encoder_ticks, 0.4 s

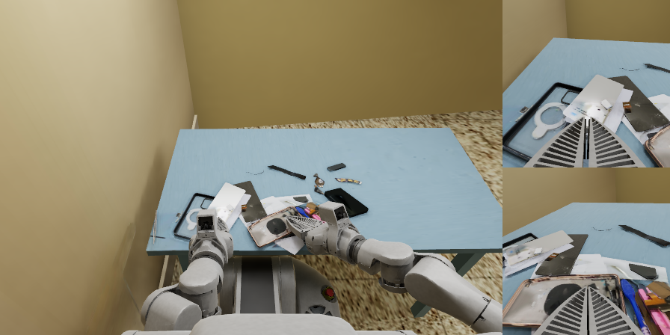R joints -102 -61 -13 -130 60 -24 -7, 492 -95 21, 68 54 -49, 54 -83 -15, 0. L joints 112 4 22 -149 -16 60 38, 468 113 50, 84 2 -54, 4 -100 3, 3. Camera -58 16 795, 70 0 -71, 0 -100 0
882,1351,1900,569,2734,1775,1969,0,3324,2091,2302,356,1861,2728,2476,3

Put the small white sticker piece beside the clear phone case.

882,1351,1900,569,2734,1775,1969,0,3472,2084,2175,303,1885,2625,2457,0
